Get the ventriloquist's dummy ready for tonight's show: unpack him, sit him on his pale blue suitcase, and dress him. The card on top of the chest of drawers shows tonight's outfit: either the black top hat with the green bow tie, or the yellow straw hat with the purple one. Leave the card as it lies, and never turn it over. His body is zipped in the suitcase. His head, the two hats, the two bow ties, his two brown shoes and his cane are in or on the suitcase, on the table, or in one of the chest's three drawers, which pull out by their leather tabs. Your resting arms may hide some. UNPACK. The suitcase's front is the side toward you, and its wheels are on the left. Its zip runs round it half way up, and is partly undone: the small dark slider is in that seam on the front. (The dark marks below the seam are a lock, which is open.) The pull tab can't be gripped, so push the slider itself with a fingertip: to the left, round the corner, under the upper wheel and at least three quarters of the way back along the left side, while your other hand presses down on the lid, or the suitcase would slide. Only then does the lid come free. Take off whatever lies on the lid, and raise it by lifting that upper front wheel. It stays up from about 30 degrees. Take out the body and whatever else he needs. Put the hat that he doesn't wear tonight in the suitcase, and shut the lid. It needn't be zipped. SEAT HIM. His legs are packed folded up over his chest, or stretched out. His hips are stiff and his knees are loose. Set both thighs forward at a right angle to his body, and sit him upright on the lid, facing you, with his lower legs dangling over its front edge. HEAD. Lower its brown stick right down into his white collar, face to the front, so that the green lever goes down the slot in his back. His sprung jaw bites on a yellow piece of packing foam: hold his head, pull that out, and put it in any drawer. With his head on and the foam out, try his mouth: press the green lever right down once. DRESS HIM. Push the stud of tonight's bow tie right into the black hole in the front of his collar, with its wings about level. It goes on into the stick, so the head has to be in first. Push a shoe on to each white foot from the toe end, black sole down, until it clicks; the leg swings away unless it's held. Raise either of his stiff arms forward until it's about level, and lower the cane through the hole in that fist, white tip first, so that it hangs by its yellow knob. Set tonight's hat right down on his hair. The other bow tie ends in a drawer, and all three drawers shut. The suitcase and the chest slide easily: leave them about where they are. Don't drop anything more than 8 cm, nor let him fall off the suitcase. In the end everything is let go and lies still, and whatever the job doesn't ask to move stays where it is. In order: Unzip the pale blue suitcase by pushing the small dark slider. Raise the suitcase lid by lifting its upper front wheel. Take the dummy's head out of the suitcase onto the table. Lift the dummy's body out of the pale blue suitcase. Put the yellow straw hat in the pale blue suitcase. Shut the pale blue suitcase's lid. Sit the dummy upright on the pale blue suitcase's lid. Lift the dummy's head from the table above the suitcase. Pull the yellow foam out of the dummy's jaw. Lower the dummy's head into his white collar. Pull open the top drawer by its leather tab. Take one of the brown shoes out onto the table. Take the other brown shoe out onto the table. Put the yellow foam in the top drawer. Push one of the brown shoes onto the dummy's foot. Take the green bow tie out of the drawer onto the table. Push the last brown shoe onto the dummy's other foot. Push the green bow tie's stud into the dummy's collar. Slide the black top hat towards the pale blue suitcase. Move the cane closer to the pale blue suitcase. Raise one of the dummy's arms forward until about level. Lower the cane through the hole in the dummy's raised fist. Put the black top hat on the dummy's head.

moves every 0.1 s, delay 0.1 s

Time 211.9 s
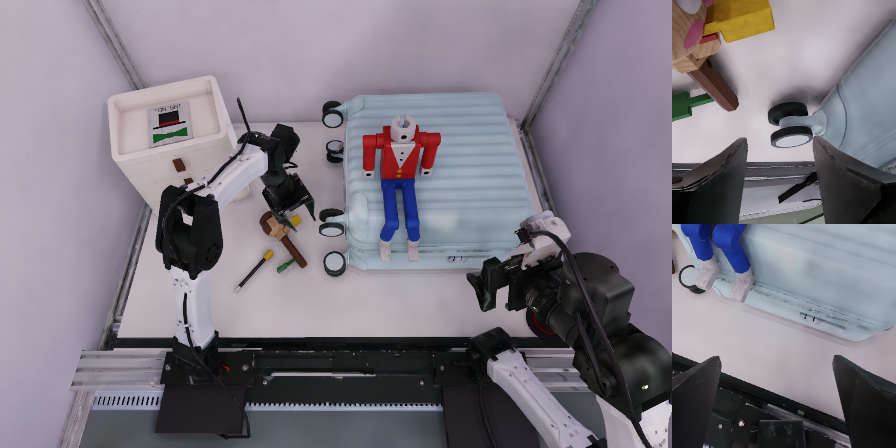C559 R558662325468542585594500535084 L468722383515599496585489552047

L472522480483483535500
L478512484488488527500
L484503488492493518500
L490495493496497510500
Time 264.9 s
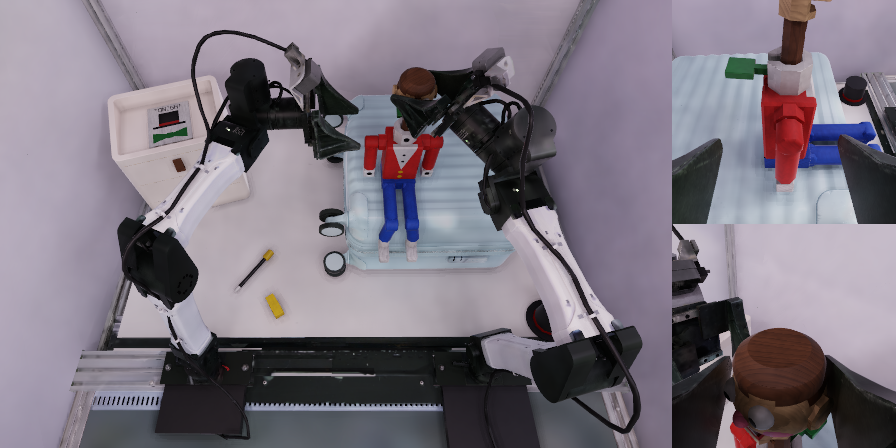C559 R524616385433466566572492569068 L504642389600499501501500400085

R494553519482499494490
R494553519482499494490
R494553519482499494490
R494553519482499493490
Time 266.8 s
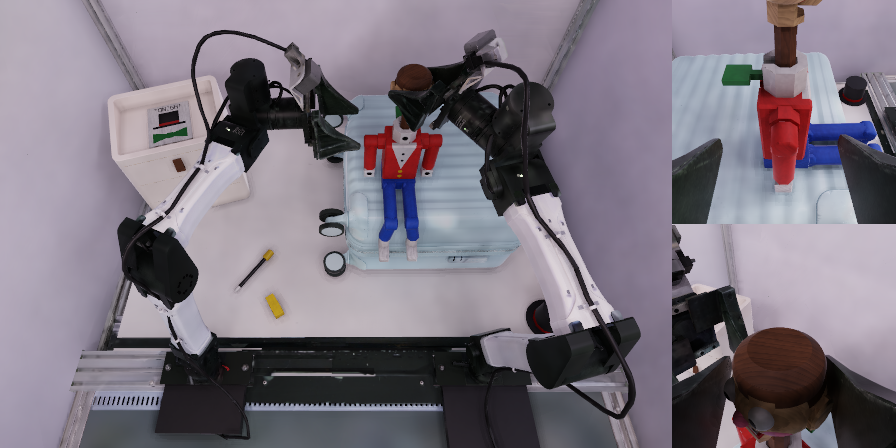C559 R523615389432478570572497569068 L504642389600499501501500400085

R498499505496499499490
R497506506495499499490
R497507506495499499490
R497507506495499499490
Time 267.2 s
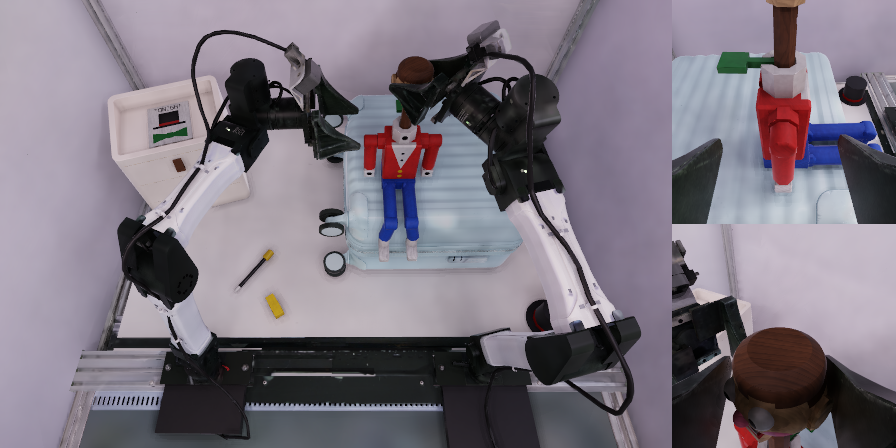C559 R524613389432477570572497569068 L504642389600499501501500400085

R497507506495499499490
R498507505496499499490
R498506503496499499490
R499504501
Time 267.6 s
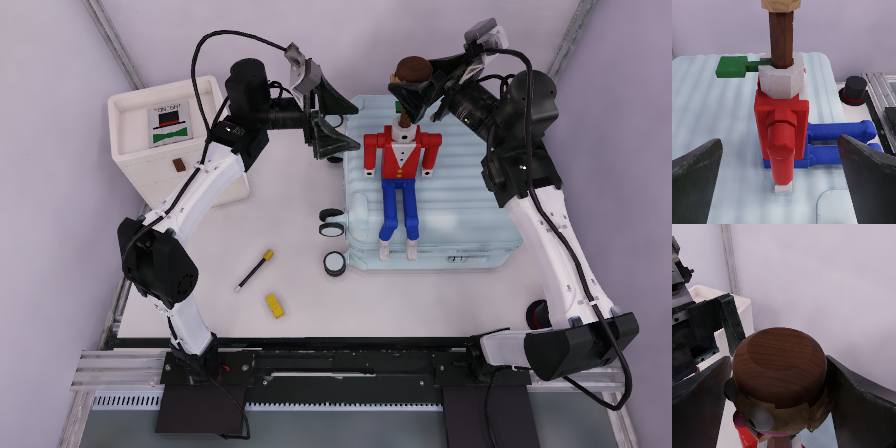C559 R523615391432480570572499569068 L504642389600499501501501400085

hold
R499499498
R499499499
hold
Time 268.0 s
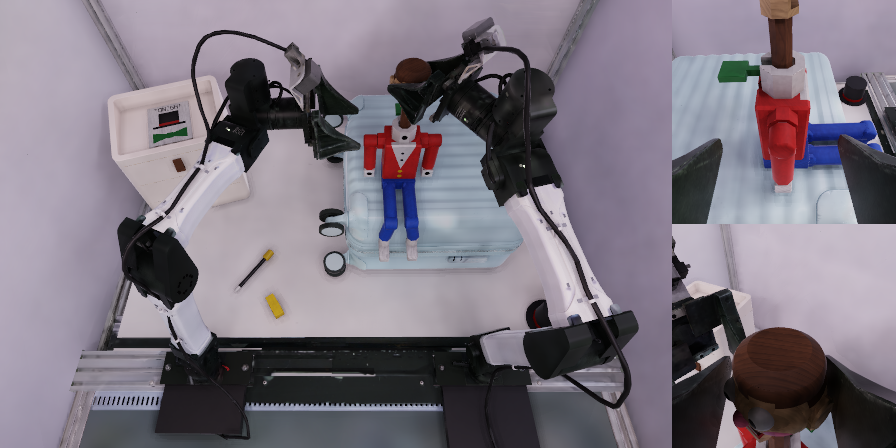C559 R523615391432481571572499569068 L504642389600499501501501400085

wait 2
R499500499
R499502499501500500490
R499503499
R500504500501501501490
R500505500
R500507500501502501490
R500509499
R500509498
R500508497
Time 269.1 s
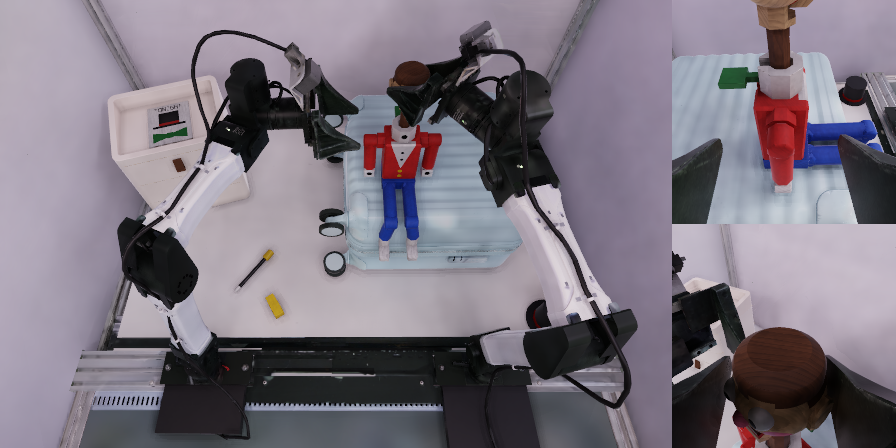C559 R523618392432483571572500569068 L504642389600499501501501400085

R500505495503502501490
R500505495503501501490
R500506495502501501490
R500507496
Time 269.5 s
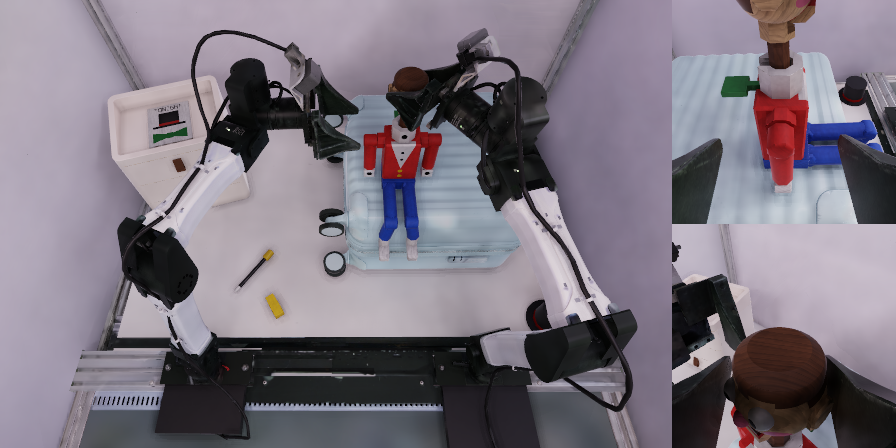C559 R523620392432482571572500569068 L504642389600499501501501400085

R500508496
R500509496
R500509496
R500510496
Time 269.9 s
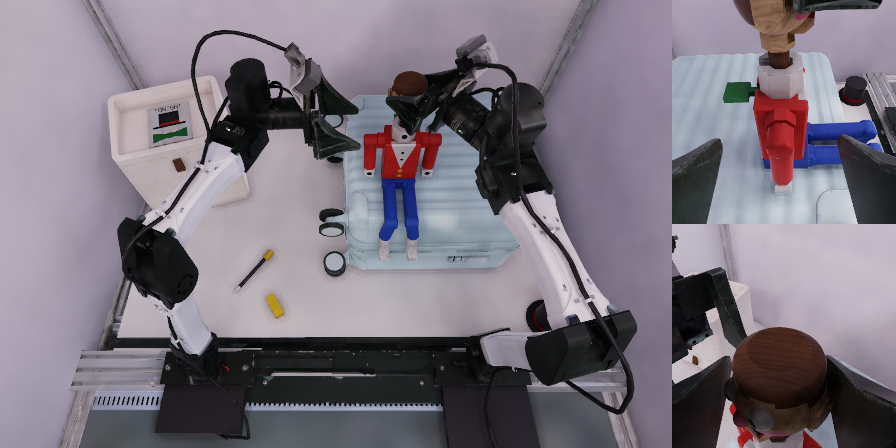C559 R523623392432482571572499569068 L504642389600499501501501400085

R500510496
R500510496
R500510496
R500510496
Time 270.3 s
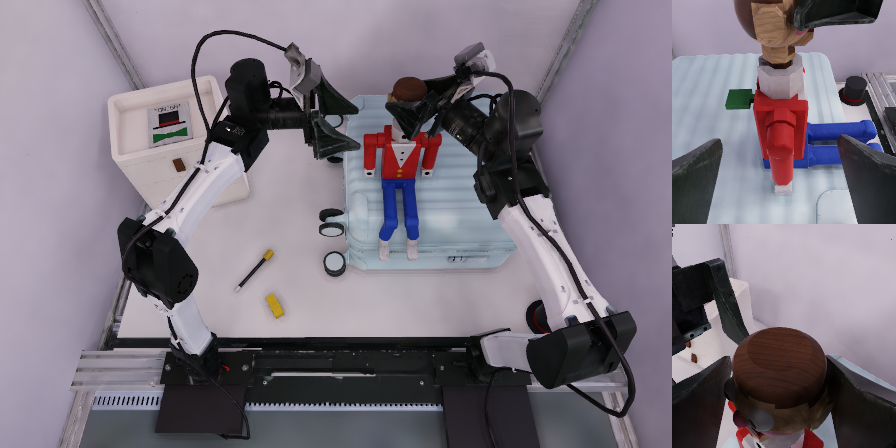C559 R523626391432482571572499569068 L504642389600499501501501400085

R500510496
R500508497
R500505497
R500505497
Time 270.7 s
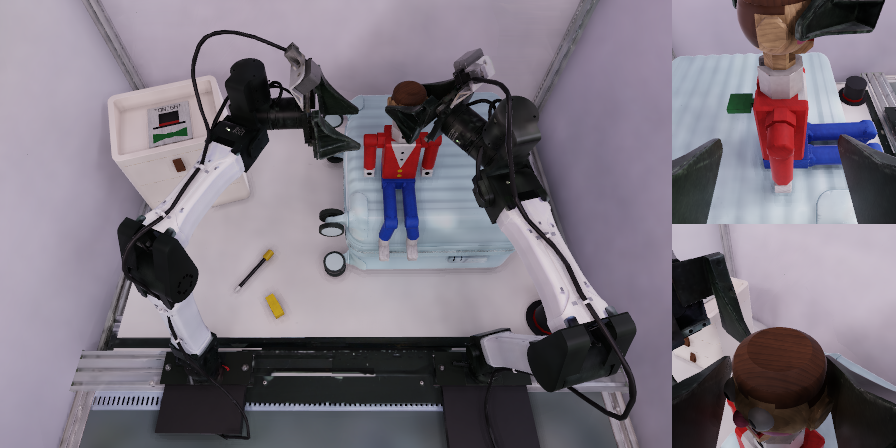C559 R523627391432481571572499569068 L504642389600499501501501400085

R500505498
R500505498
R500505497
R500505498
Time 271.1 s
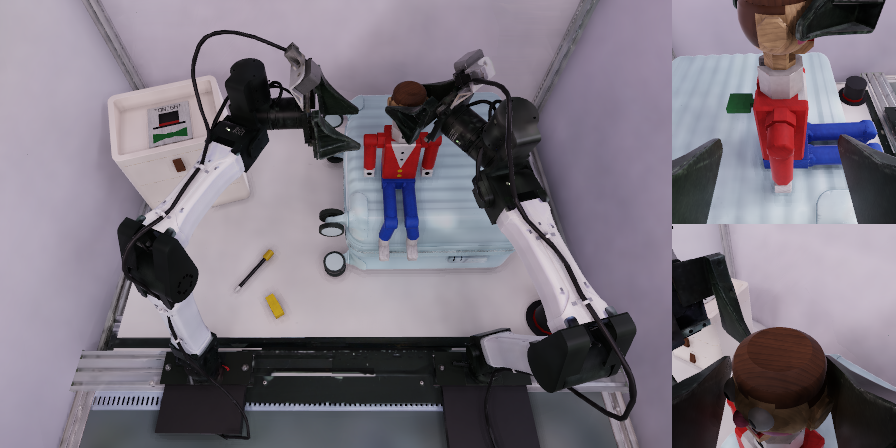C559 R523627391432480571572498569068 L504642389600499501501501400085

R500505499
R499506501
R499506501
R499505502
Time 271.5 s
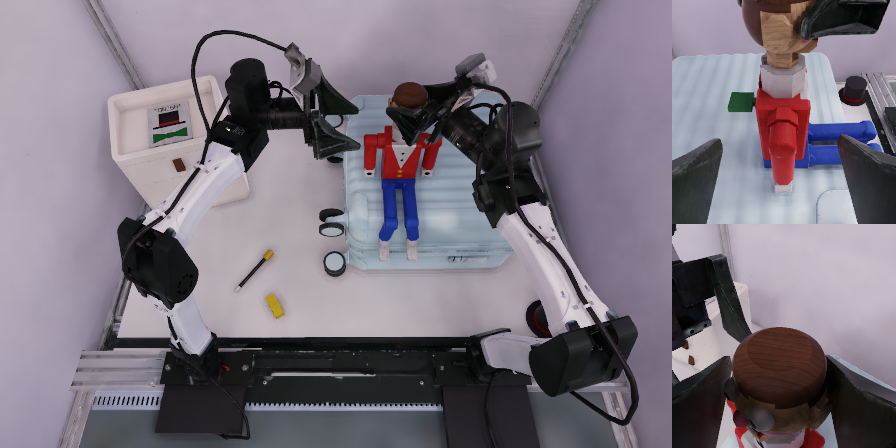C559 R523627390433479571573498568068 L504642389600499501501501400085

R499506502
R499505502
R499505501
R499505502
R499505501
R499505501
R499505501
R499505501
R499505501
R499505501
R499505501
R499504501
R499505501
R499505501
R499505501 L503502506500502499460
R499504501 L506504511500504497460
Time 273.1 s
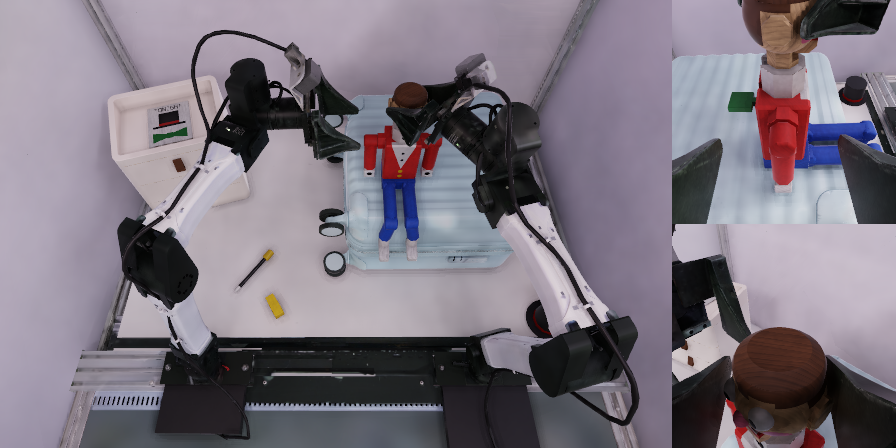C559 R523627390433479571573498568068 L504642389600499501501501400074

R499504501 L511508522500509494460
R499504501 L515511529499513492460
R499504501 L514508528499514491460
R499504501 L511504522500514491475
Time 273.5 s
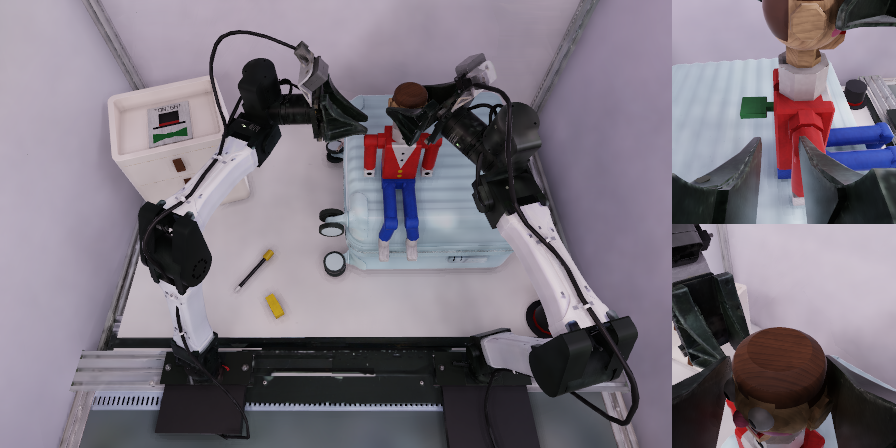C559 R523627390433479571573498568068 L510648398599494492492499400002

R500504501 L506494509501510493500
R500504501 L504485501503506495500
R500504501 L511484496503503497500
R500504501 L521487496
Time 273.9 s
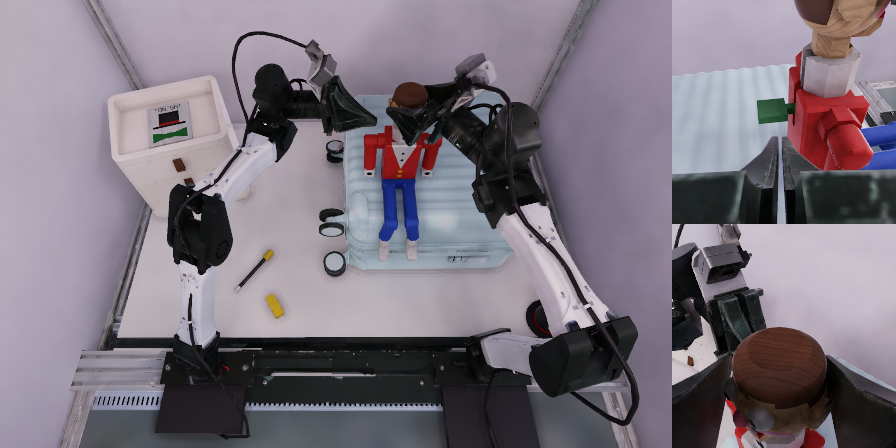C559 R523627390433479571573498568068 L513648401598488484484501401000

R500504501 L530495499
R500504501 L538505500496500501500
R500503501 L537511503495498501500
R500504501 L533513507495496501500
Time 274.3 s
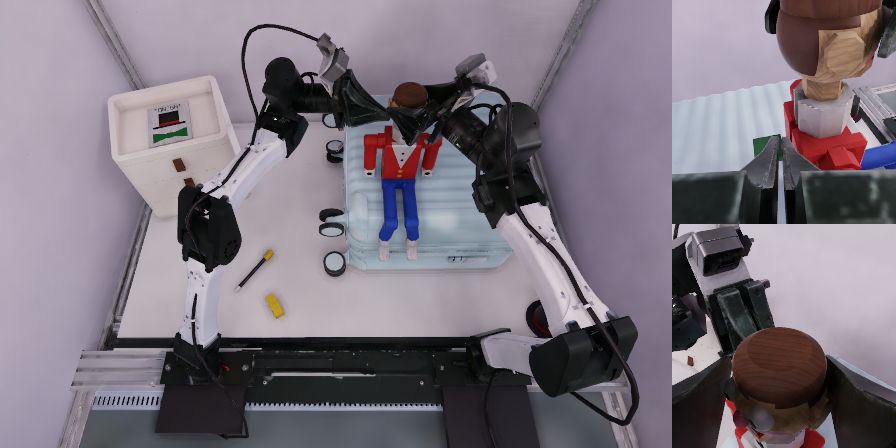C559 R523627390433479571573498568068 L521645398597487480480505402000

R499503501 L520518509495495501500
R499503501 L511520510496495501500
R500503501 L505518509497496501500
R500503501 L503521508497496501500
